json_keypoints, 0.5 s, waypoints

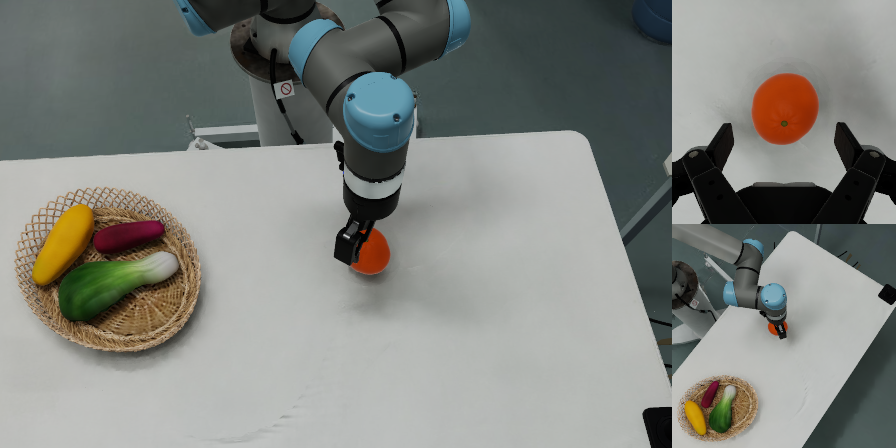R 409 326 83, 0 0 -100, -99 14 0, 89. Camera 809 438 887, -44 -18 -88, -39 92 1
{"arm": {"points": [409.5, 325.7, 203.3, 462.7, 317.8, 83.1, 355.3, 333.3, 83.5]}}

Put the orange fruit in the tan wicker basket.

{"arm": {"points": [408.9, 326.2, 149.4, 460.6, 318.2, 29.1, 356.0, 333.4, 29.6]}}
